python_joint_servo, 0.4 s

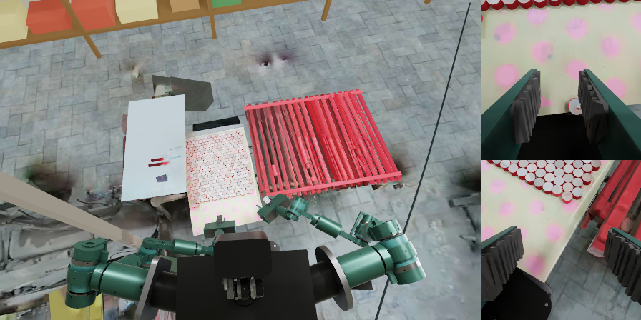R joints -86 76 49 -92 -1 53 24, 351 -128 137, 47 32 -83, 60 -80 3, 66. L joints 64 97 6 -57 3 71 -114, 284 100 78, 52 0 -85, 4 -100 2, 30. Camera -49 -5 1576, 41 -1 -91, -6 -100 -2
right.servo_j([-1.507, 1.332, 0.852, -1.599, -0.025, 0.925, 0.417])
right.gripper.move(0.066)
left.servo_j([1.109, 1.691, 0.107, -0.990, 0.052, 1.244, -1.987])
left.gripper.move(0.030)

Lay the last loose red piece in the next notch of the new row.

right.servo_j([-1.506, 1.332, 0.854, -1.595, -0.028, 0.924, 0.418])
right.gripper.move(0.067)
left.servo_j([1.143, 1.742, 0.148, -0.856, 0.094, 1.115, -1.965])
left.gripper.move(0.036)
